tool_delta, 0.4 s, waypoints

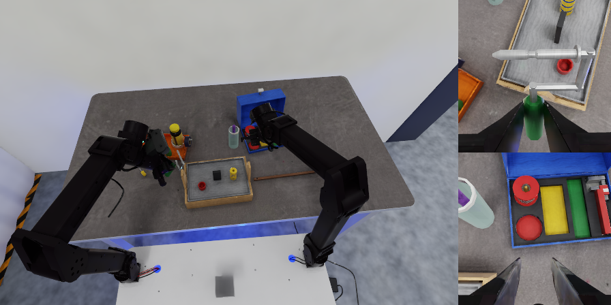R 120 734 550, -4 85 52, 99 -5 14, 30. L -196 683 396, 45 85 28, 43 6 -90, 18. Camera 881, 0 83 55, 100 1 0

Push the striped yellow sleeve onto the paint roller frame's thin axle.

R476459455495514506506 L506516506481484511482
